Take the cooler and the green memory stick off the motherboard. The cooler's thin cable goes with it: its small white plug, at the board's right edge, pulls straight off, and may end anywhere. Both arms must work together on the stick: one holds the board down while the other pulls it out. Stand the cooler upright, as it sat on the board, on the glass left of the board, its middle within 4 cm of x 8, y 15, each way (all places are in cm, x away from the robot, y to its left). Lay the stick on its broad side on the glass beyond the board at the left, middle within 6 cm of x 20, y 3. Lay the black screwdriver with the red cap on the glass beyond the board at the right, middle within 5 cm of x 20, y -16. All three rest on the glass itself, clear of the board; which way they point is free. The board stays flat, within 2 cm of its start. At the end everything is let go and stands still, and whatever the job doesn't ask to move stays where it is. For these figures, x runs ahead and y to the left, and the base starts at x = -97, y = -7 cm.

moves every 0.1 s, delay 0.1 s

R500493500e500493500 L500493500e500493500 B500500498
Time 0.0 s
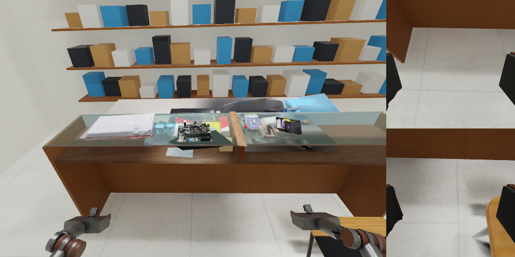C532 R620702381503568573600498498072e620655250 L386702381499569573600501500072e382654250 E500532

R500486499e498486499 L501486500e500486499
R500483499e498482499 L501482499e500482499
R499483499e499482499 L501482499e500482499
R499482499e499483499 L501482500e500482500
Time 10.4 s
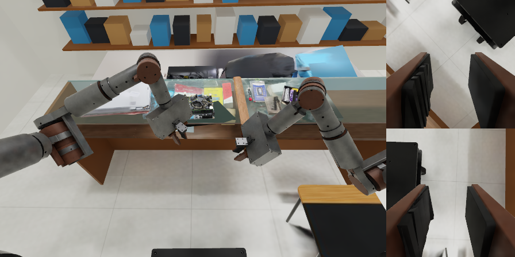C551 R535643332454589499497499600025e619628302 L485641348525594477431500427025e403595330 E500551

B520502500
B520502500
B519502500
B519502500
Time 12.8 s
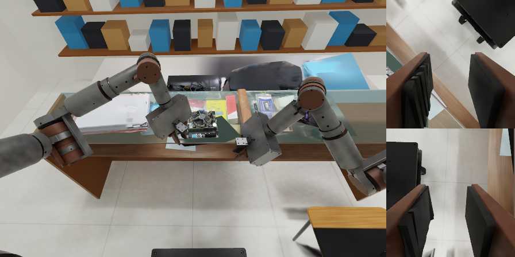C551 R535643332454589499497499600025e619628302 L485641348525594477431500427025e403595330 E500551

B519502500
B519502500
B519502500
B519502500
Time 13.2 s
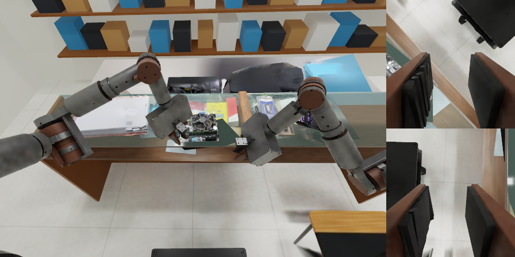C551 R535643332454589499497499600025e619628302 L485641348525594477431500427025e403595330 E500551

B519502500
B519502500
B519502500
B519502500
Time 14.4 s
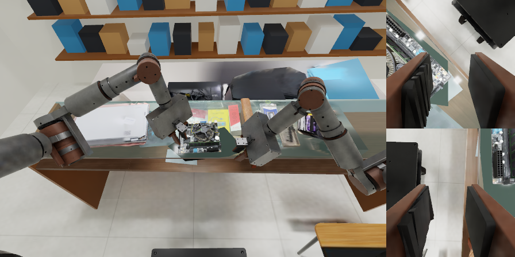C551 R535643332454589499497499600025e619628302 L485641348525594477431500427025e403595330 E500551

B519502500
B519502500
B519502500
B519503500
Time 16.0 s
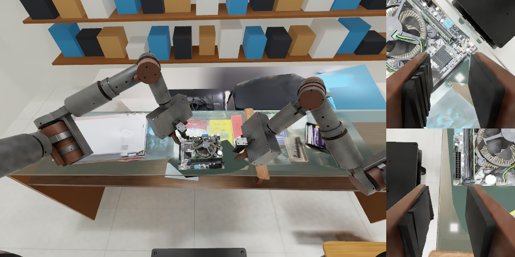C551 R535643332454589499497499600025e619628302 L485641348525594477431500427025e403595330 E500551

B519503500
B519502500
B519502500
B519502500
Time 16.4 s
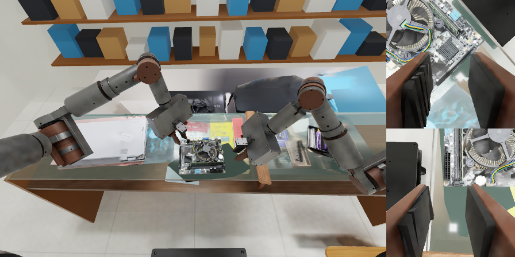C551 R535643332454589499497499600025e619628302 L485641348525594477431500427025e403595330 E500551

B519502500
B519502500
B519502500
B519502500
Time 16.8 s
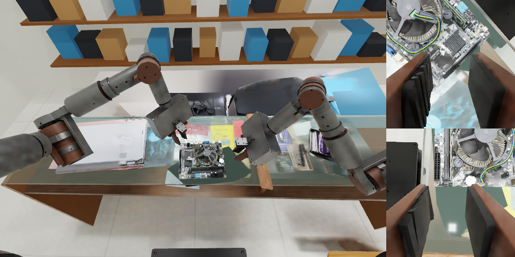C551 R535643332454589499497499600025e619628302 L485641348525594477431500427025e403595330 E500551

B519502500
B519502500
B519503500
B519503500
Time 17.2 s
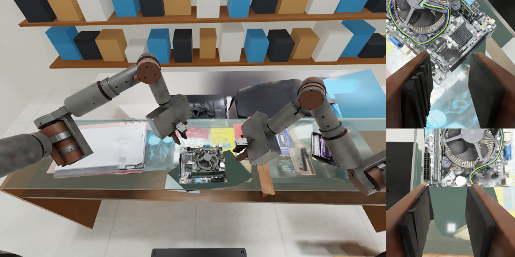C551 R535643332454589499497499600025e619628302 L485641348525594477431500427025e403595330 E500551

B519503500
B514502500
B509501500
hold
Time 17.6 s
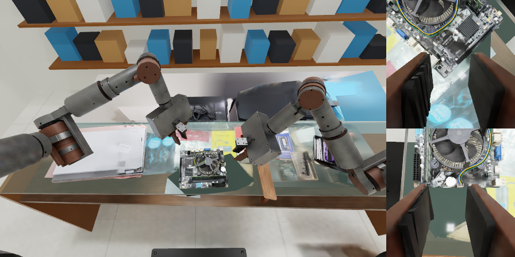C551 R535643332454589499497499600025e619628302 L485641348525594477431500427025e403595329 E500551

hold
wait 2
R497505502501500497500
R494509504501500494500
R488515507500500490500
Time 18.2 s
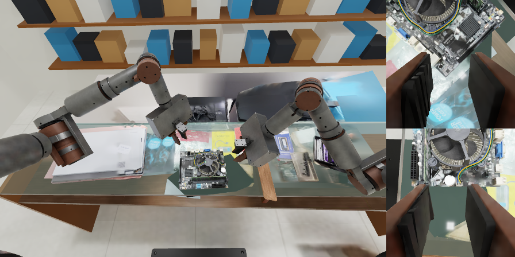C551 R534645332456590499496499600025e617627303 L485641348525594477431500427025e403595330 E500551

R483521510500501486500
R486525507501500489500
R490528504501499493500
R496522501500500496500
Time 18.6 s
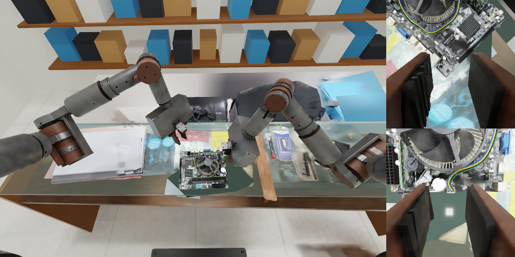C551 R528655336472596500497499600025e608625306 L485641348525594477431500427025e403595330 E500551

R500515500
R500507500
hold
hold
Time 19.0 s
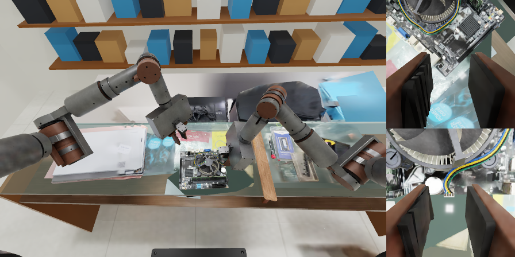C551 R528660336474597500497499600025e607626305 L485641348525594477431500427025e403595330 E500551

hold
R500505500
R500510501
R501513500
R501513500499501500500
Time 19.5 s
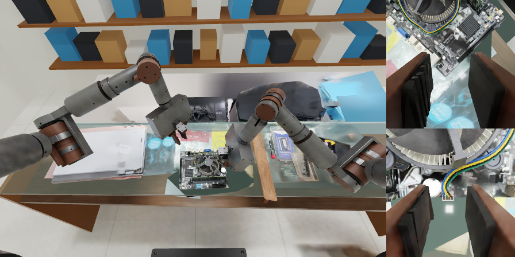C551 R527663336474597500497499600025e608627304 L485641348525594477431500427025e403595330 E500551

R501511499
R501509499
R500504500
hold
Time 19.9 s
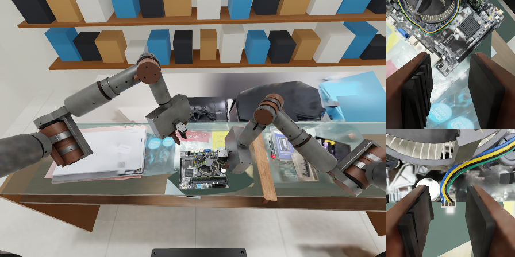C551 R528667336474596500498500600025e608629302 L485641348525594477431500427025e403595330 E500551

hold
hold
R500500500500500500475 L504502500
R500500500500500500475 L509505501
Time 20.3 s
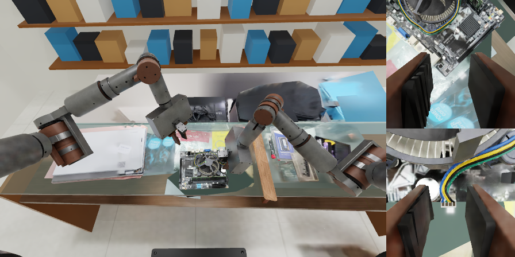C551 R528668336474597500498500600018e608629302 L486641348524594477432500427025e403595329 E500551

R500500500500500500490 L516511502
R500500500500500500490 L521516502
R500496500500500500490 L519520499e521509491
R500493500 L514524498e517513490
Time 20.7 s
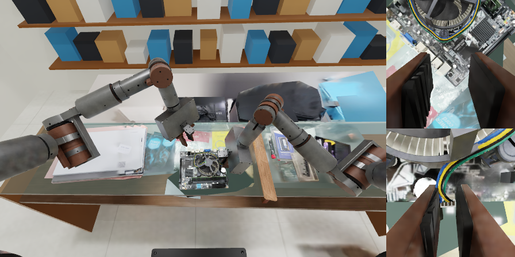C551 R528668336474597500498500600011e608628302 L492647349524594477432500427025e409596328 E500551

R500491500 L509519497
R500490500500500501490 L503513498
R500486502500500507490 L501507499
R501484503500500512490
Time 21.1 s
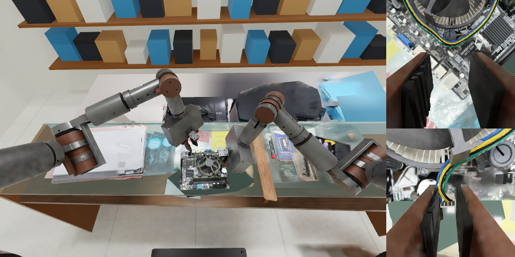C551 R528664336472596499498500600011e609628303 L495654348524594477432500427025e413599326 E500551

R503487502500500511490
R503490501500500508490
R502495501500500504490
R501500500
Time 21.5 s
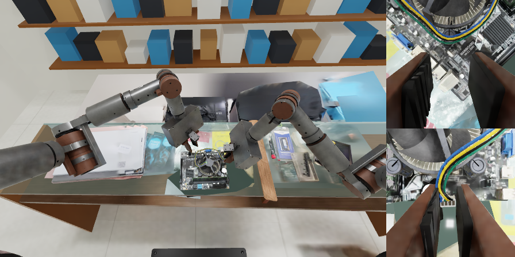C551 R528659337459591499497500600011e615630300 L495654348524594477432500427025e413600325 E500551

hold
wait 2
L502506499
L503512498499501500500
L504516497
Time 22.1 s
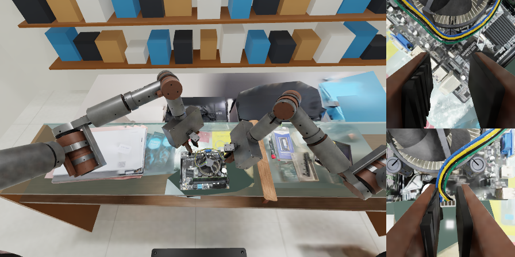C551 R529659337458591499497500600011e615630300 L496656348524594477431500427025e413600325 E500551

L505518496
L506515494
L507511493500501500500
L508507493
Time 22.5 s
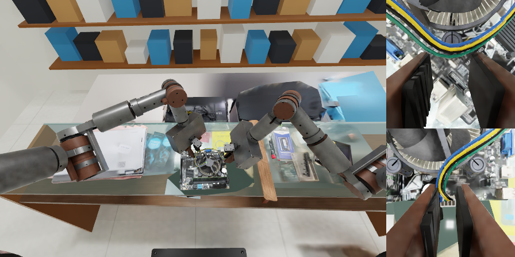C551 R529659337458591499497500600011e615630300 L498663346524594476431499428025e415602323 E500551

L507504493
L504501496e504505495
Le503504496
hold
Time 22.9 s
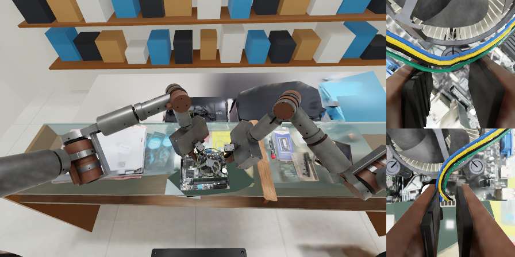C551 R529659337458591499497500600011e615630300 L501665344524594476430499428025e418604322 E500551

hold
hold
L500499500500500500474
L500500500500500500474
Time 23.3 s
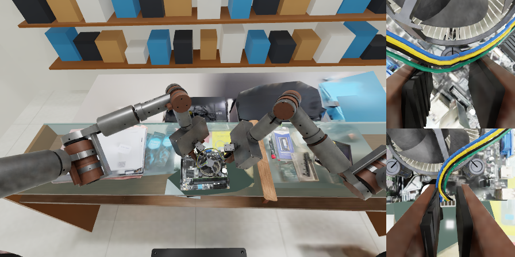C551 R529659337458591499497500600011e615630300 L501665344524594476430499428019e418604321 E500551

L500500500500500500488
L500499500500500500488
L500500500500500500488
L500500500
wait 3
R500493500 L500494500
R500487500 L500488500
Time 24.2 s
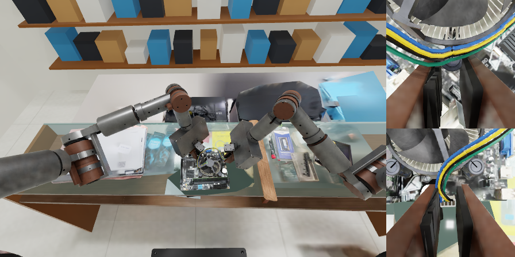C551 R529659337458591499497500600011e615630300 L501665344524594476430499428012e418604321 E500551

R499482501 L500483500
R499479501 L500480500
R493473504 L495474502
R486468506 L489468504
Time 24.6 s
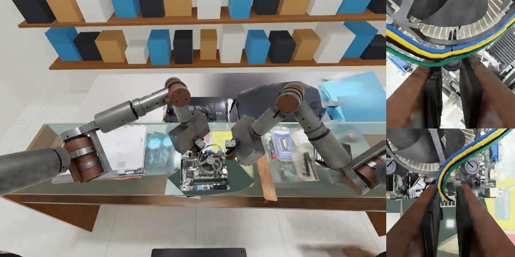C551 R529651337459591499497500600007e613627304 L501657343524594475430499429012e417602323 E500551

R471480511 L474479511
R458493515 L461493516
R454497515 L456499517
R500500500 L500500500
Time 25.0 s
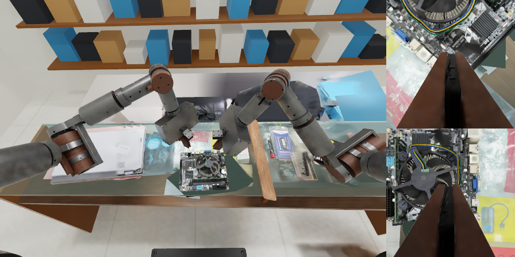C551 R515644342458591499498500600000e602622310 L488650348524594476430500429000e409600326 E500551

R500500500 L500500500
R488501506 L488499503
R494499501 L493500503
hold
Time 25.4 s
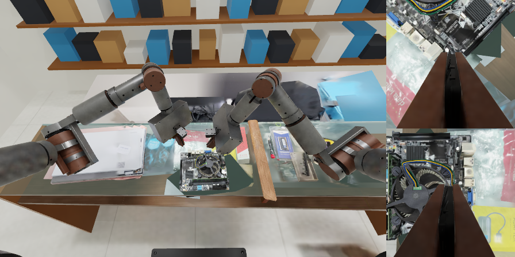C551 R512644343458591499498500600000e598621310 L485650349524594476431499428000e405601326 E500551

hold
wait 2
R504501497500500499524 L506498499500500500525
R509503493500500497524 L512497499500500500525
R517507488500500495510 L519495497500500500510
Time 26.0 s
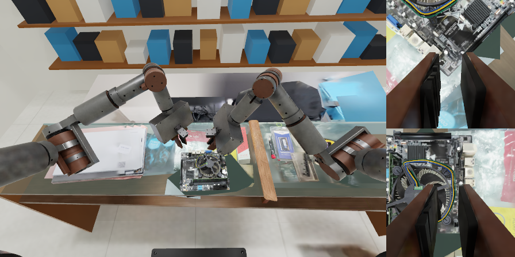C551 R513644342459591499497500600019e598621310 L487650349524594476430499428019e407601326 E500551

R523510483500500493500 L525493496
R528514479500500491500 L521494496
R532517476500500490500 L515495497
R522523484500500494500 L508497499
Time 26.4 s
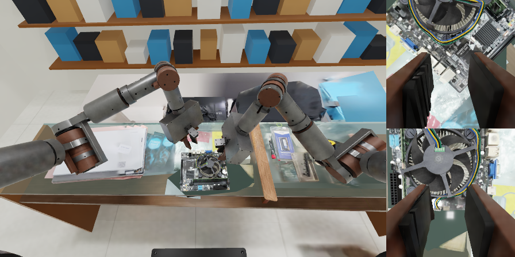C551 R524649334470595499497500600024e603623308 L496647347524594475430499429024e414598326 E500551

R510528492500500497500
R505523496
R502515498
R501507499
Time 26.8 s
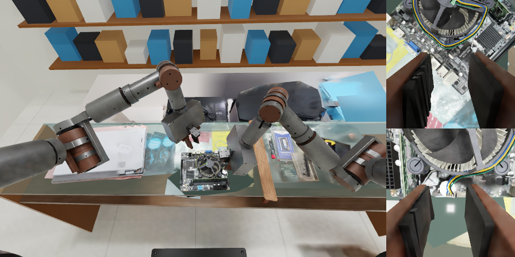C551 R528659331474597500497499600024e608627304 L497647347524594475430499428024e415597326 E500551

hold
hold
hold
R501503500504501499500
R501506500508503497500
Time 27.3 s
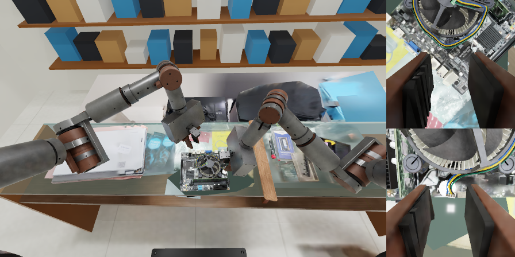C551 R528660331475597501497498600024e608628303 L497647347524594475430499428024e415597326 E500551

R501509500512504495500
R502511500515504494500
R501511498511503496500
R500510498505501498500
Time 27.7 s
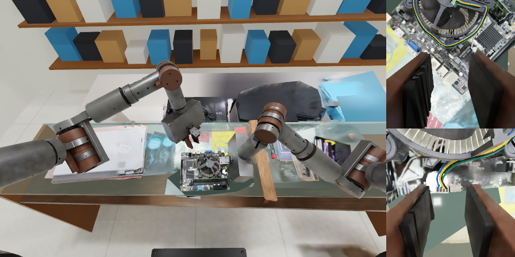C551 R530665332483597520503480598024e609630301 L497647347524594475430499428024e415597326 E500551

R500509499
R500508499
R500504499
hold
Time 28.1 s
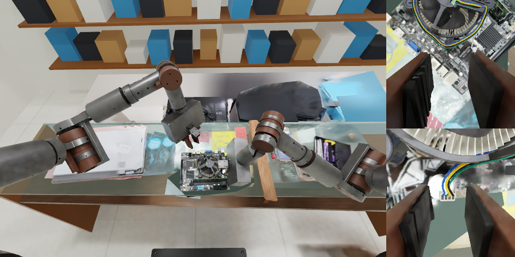C551 R529668331483596523503477597024e610631299 L497647347524594475430499428024e415597326 E500551

hold
hold
R500500501500500500476
R500500500500500500476
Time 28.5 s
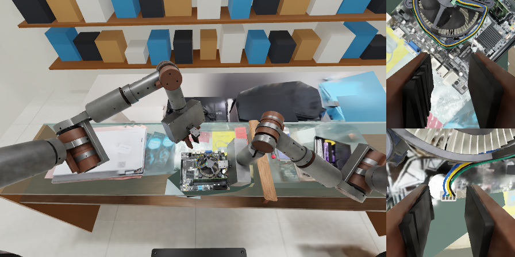C551 R529668331483596523503477597018e610631298 L497647347524594475430499428024e415597326 E500551

R501499500500500500489
R500499500500500500489
R500500500500500500489
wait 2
R500494500 L500507500
R500488500499500501490 L501515499
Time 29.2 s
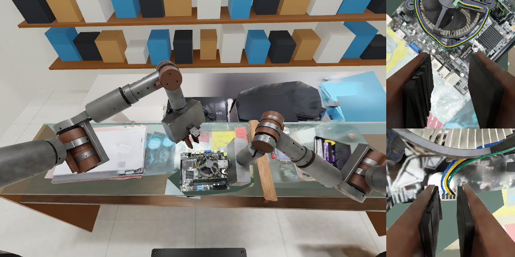C551 R530668331484596523503477597012e610631299 L497647347524594476430499428024e415598326 E500551

R501487504495498507490 L501518498
R502487508492497511490 L501517498501499500500
R504486510489497513490 L501509499
R504486510487496514490 L500502499
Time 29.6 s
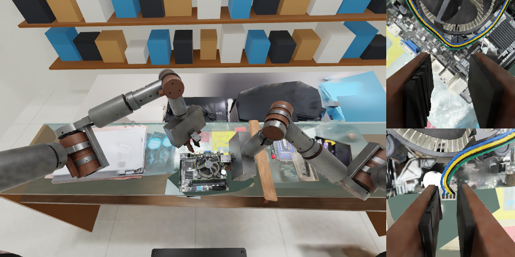C551 R529662333471595513501487599012e614630300 L497654347524594477431500428024e415600324 E500551

R505490509491497510490
R504493507494499507490
R502496503497500504490
hold
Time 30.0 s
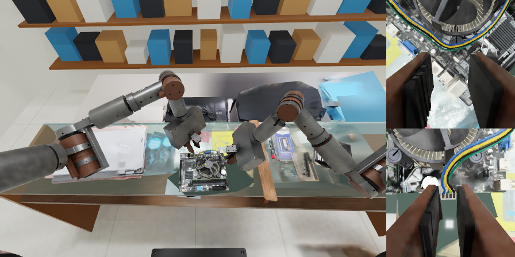C551 R530658336458591500498499600012e619629301 L497655346524594477431500428024e415601324 E500551

hold
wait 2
L499507499
L499513499
L500517497499500500500
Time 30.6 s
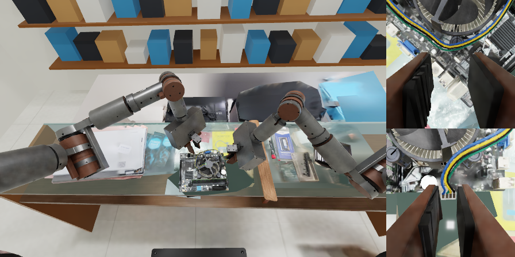C551 R531658336458591500498500600012e619629300 L498656346525594477431500428024e415602324 E500551

L500520496
L503515494
L505509492
L506505492
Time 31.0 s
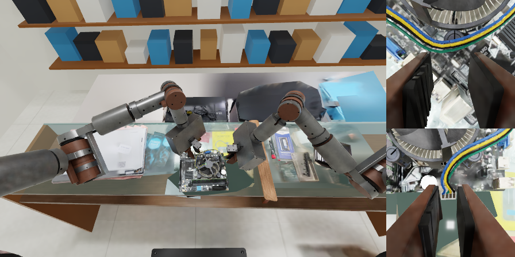C551 R531658336458591500498500600012e619629300 L498663345525594476431500428024e415605322 E500551

L506503493
L504501496
hold
hold
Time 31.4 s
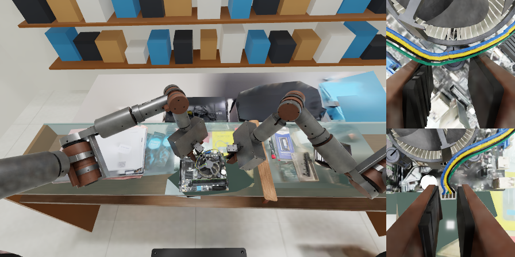C551 R531658336458591500498500600012e619629300 L500665343524594476431500428024e416606321 E500551

hold
L501500498
L502500497
L501500498
hold
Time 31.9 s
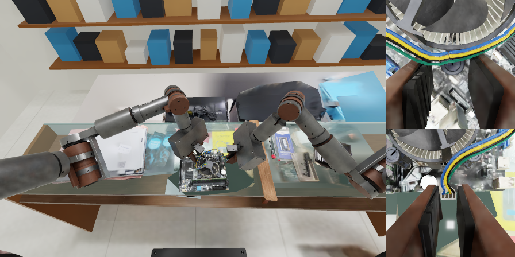C551 R531658336458591500498500600012e619629300 L500665342524594476431500428024e416606321 E500551

hold
hold
L500499500500501500475
L500499500500501500475
L500499500500500500488
